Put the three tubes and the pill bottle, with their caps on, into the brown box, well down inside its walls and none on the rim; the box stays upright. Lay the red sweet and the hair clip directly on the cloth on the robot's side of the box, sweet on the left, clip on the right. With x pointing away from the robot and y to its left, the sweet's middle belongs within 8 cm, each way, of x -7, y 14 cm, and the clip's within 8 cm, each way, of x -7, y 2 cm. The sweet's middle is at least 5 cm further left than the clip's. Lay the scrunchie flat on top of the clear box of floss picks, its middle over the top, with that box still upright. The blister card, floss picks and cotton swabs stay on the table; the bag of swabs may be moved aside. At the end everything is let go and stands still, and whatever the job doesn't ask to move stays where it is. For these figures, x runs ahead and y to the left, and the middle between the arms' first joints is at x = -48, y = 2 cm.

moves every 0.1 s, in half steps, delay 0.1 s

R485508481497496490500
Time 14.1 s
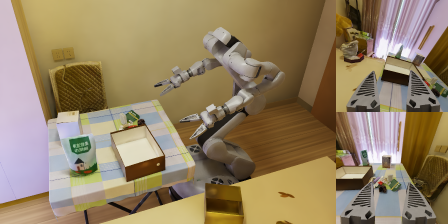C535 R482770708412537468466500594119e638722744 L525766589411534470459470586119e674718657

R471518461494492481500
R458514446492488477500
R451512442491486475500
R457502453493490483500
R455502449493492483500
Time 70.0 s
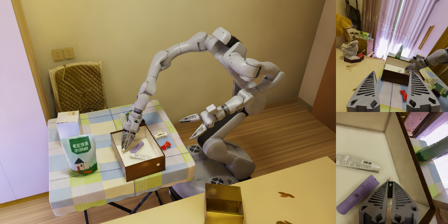C535 R431817608463584460410458494014e496721712 L525766589411534470459470586119e674718657

R500506500500500500517
R500504500500500500517
R500502500500500500510
hold
hold
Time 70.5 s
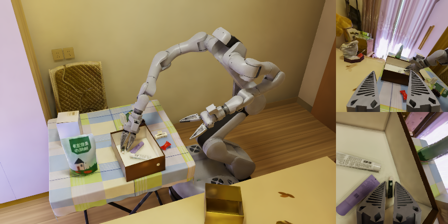C535 R431818608463584460409458494029e496721712 L525766589411534470459470586119e674718657

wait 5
R504472507
R509442516503498501500
R502412529509488500500
R497396536513480499500
R486388545516476500500
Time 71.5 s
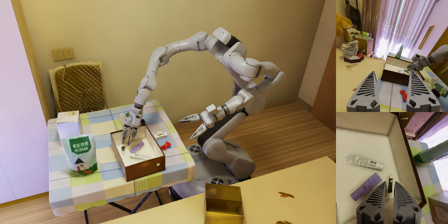C535 R435808612467587462409460486029e493714717 L525766589411534470459470586119e674718657

R483386547519474501500
R481402559517472502500e480418539
R480416571517472502500e487432551
R485464580513480499506
R484492569509486500506
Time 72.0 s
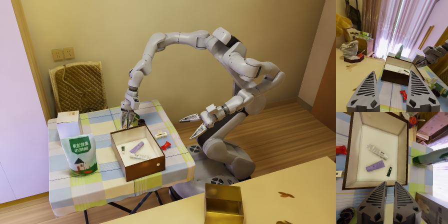C535 R433789628477593471416466459030e487695726 L525766589411534470459470586119e674718657

R488510564509488500500
R497528543504492500500
R503542526502494499500
R508550518
R506542515503498501500
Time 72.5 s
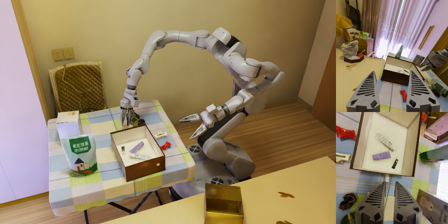C535 R432795639479594474419468450034e487694734 L525766589411534470459470586119e674718657

R503534510
R505528502
R504524500e504524500
R504520500e504522500
R505518504
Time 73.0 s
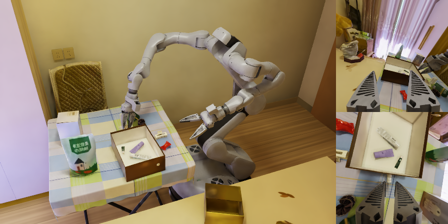C535 R433803640479594474420468449034e487699734 L525766589411534470459470586119e674718657

R502512503
R498508501
R498508501
R500508500
R502508499
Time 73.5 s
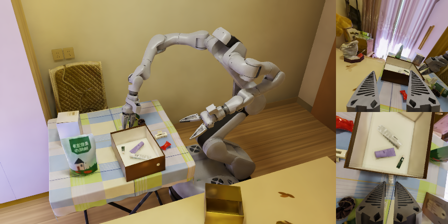C535 R434806641479594475420469449034e488701734 L525766589411534470459470586119e674718657

R500504500
hold
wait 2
R491522496
R486542492
R492546486
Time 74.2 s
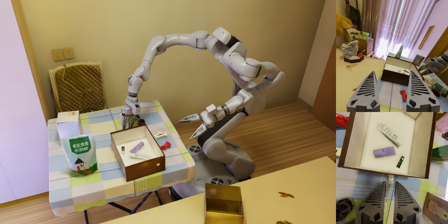C535 R432809641479594475420468449034e488703733 L525766589411534470459470586119e674718657

R499530489
R500524491
R498522492
R500522491
R500518491
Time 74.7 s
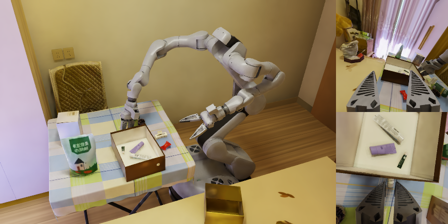C535 R431817639479594475420469449034e489708729 L525766589411534470459470586119e674718657

R501512493
R502508495
R499508494
R499508494
R499508494
